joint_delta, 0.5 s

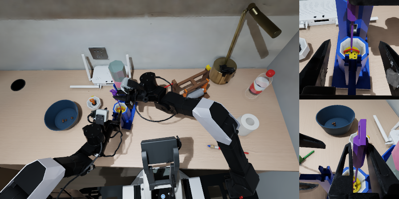R joints 46 125 -97 -15 24 -13, 380 143 213, 28 93 -23, 96 -29 0, 16. L joints -35 83 -22 -51 23 1, 320 163 182, 91 -26 -31, -28 -96 -1, 57. Camera 1 15 851, 47 -1 -88, -12 -99 -5

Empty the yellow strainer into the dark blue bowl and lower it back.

R492527580402509495484 L500500500500500500501
